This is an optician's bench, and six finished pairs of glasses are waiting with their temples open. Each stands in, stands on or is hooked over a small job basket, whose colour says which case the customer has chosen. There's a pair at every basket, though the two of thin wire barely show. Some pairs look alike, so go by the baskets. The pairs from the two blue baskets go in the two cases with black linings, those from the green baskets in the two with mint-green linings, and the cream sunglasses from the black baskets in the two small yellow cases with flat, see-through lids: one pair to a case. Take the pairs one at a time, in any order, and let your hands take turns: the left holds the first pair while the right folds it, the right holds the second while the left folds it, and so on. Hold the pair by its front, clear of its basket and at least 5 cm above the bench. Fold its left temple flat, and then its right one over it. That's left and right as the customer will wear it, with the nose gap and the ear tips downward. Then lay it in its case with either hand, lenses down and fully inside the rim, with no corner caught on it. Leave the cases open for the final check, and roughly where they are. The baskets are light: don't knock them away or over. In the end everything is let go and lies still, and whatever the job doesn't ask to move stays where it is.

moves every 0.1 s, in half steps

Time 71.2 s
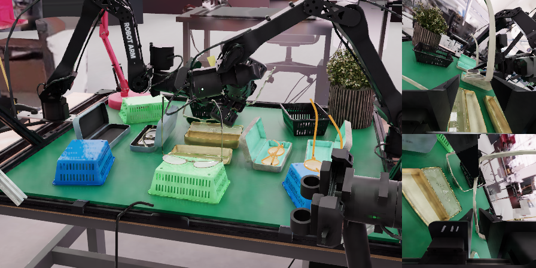C520 R526595559507553584551425543011 L514590567589503455463450422050

L502500498498498498460
L500500500500500500460
L500502500500502500462
L500500500500502500462
L500500500500500500462
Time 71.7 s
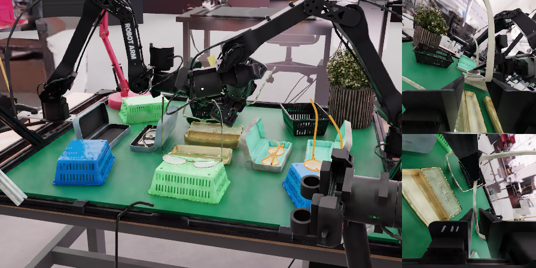C520 R526595559507553584551425543011 L514590567590503455463450422038

hold
hold
hold
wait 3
R499496494498500498514
R500490486496500498514
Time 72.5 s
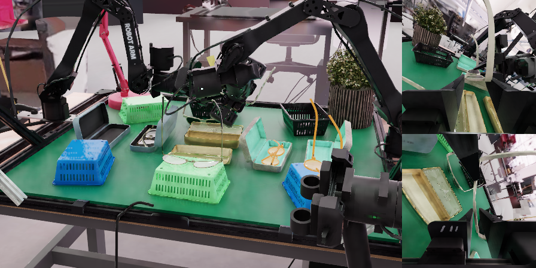C520 R525594559507554584551425543017 L514590567589503455462450422038

R501478474492496503507
R504472464487492507500
R510470467478488514489
R515472473474488521491
R520474480471486525490
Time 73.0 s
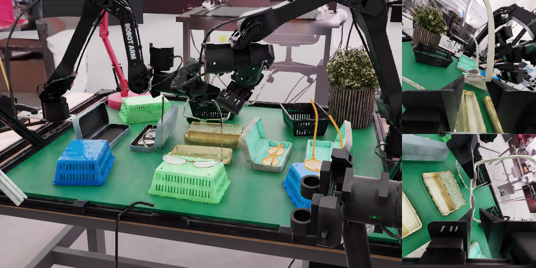C520 R528587551494567574554440558011 L514590567589503455462450422038

R524474482473486525494
R536474486473488525500
R545476489473488525500
R555482498473488525496
R556484504475488525500
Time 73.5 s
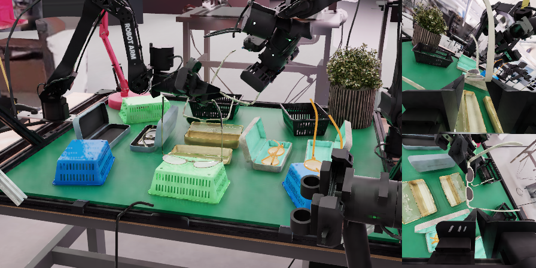C520 R538581549471578555558469575000 L514590567589503455462450422038

R549494515475488525500
R542502523475488525500
R513508532476490521500
R488508535476492518500
R468498533474492517500
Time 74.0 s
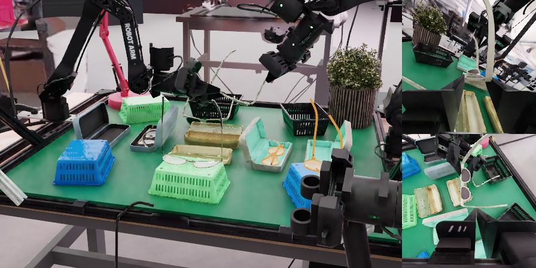C520 R542580556451580535556497583000 L514590567589503455462450422038

R463492526472492519500
R460490520470492521500
R460498514468490521500
R461504512468490521500
R461508510468490521500
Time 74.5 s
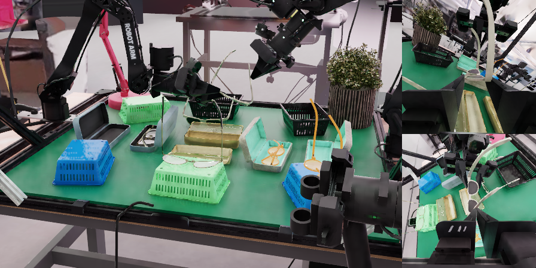C520 R532580560436576510547530583000 L514590567589503455462450422038

R457512509470490521500
R453514511472490521500
R451520507480494514500
R453524503487496509500
R470518501496498504500
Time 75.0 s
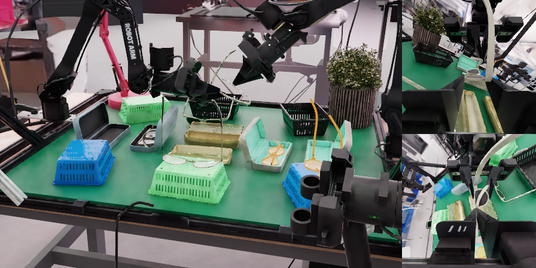C520 R521585562427568493538550578000 L514590567589503455462450422038

R486512498
R504498500
R516486502
R525458511498498496500
R526432517497496492500
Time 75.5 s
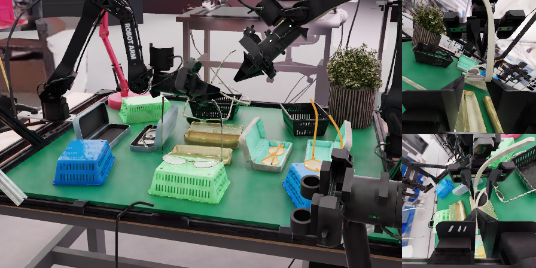C520 R523580563428568492538550578000 L514590567589503455462450422038

R499416530495494491500
R472420533495492489500
R452442537497494492500
R446466534497494492500
R460494536497496494500
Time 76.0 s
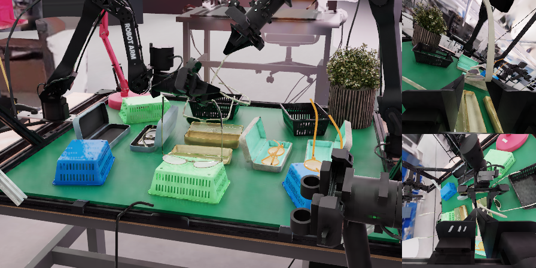C520 R516566571433573486538550578000 L514590567589503455462450422038

R478510538
R502524522498498498500
R516526504498498496500
R536526480497496494500
R550524465497494492500
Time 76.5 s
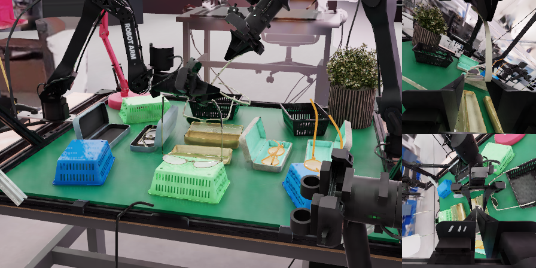C520 R518571573437576482538550577000 L514590567589503455463450422038

R549534457495492489500
R541544456495492489500
R527534471497496494500
R515538469498496496500
R510550467498496496500
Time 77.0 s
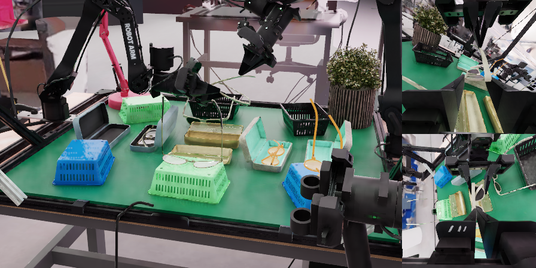C520 R526580564443579477537550578000 L514590567589503455463450422038

R507538475
R500530482
R494534481
R494536481
R495522489
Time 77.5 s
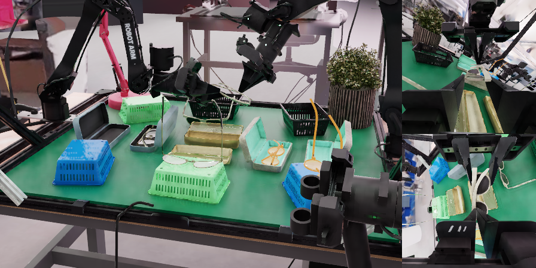C520 R526589559444579476537550578000 L514590567589503455463450422038

R496498504498500500534
R497484512498500498534
R488484517500500500525
R485492512500500500506
R483498510
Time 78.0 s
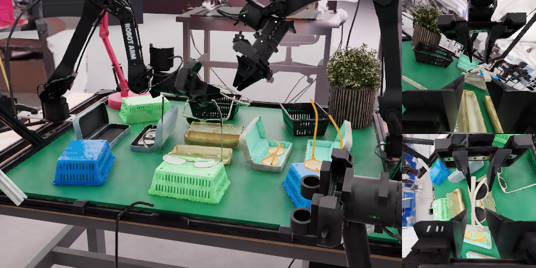C520 R523587561444579476538550578033 L514590567589503455463450422038

R487498509
R491498505
R496502502
R496506498
R496508498
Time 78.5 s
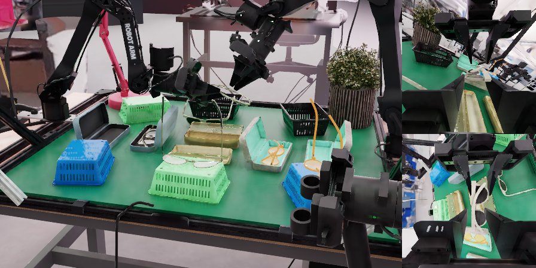C520 R521587562444579475538550578033 L514590567589503455463450422038

R496510496
R494510497
R496508498
R498504498500500500467
R500502498500500500467
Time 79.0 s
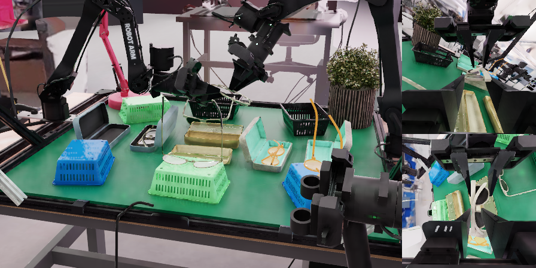C520 R521588562445580476538550578019 L514590567589503455462450422038

R502502500500500500480
R500500500500500500482
R500500500500500500482
R500500500500500500482
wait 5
L500500500500500500518
L500500500500500500518
R511498495502502498490 L494500503504498504516
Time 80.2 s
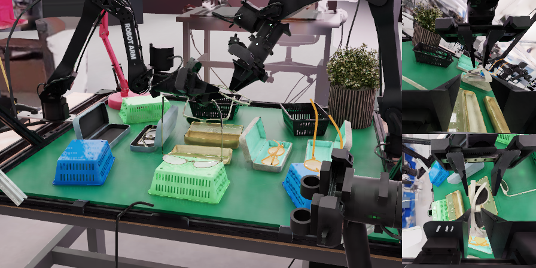C520 R521588561445580476538550578018 L514590567589503455463450422053

R523498488506504497490 L485500506507498507500
R522486466513504493490 L466504516515496514500
R514474447517506492490 L451504525520494520500
R504480462511504495490 L466504516514496516500
R478506480509504493490 L468504517514496516500
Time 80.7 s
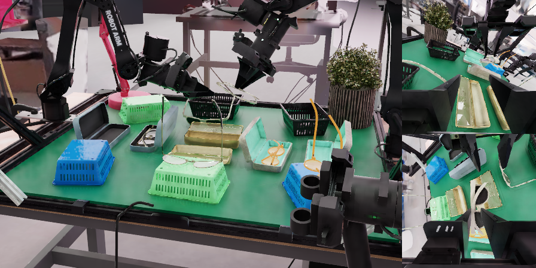C520 R523585553448584485543541581018 L506590571590519460471456415054

R454528483513504491490 L457502522516496518500
R452526479513502491490 L459506522516496518500
R454532493513500491490 L457510526518498520493
R452540501513500489490 L450510531520498524493
R466530502511500493490 L463510524514498518495
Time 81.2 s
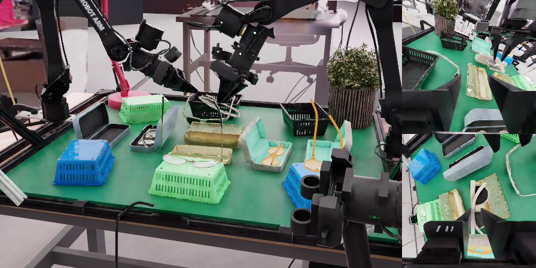C520 R512594550456589495546527585018 L495592577585540466480466408048

R474528503511498491490 L470508519514500518490
R474530503511496489490 L469506523516500520490
R479524504509496493490 L478504520512500515494
R488518501507494491490 L484504514512502517493
R490520503509492487490 L484502516516502524494
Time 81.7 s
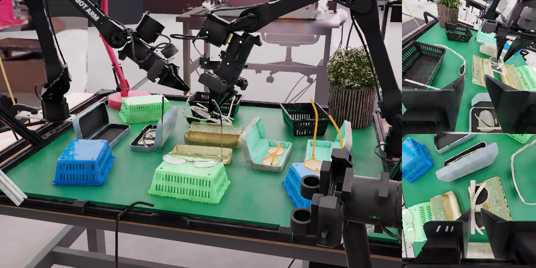C520 R507600551463593500544518588018 L490593582577556471483474405035

R492522501512488485490 L480504514519506530495
R496520502510486485490 L484504514519506530500
R498516502508482483490 L487504511517508530500
R500516502508482483490 L487504511513508528500
R500510502505488490490 L491502507508504519500
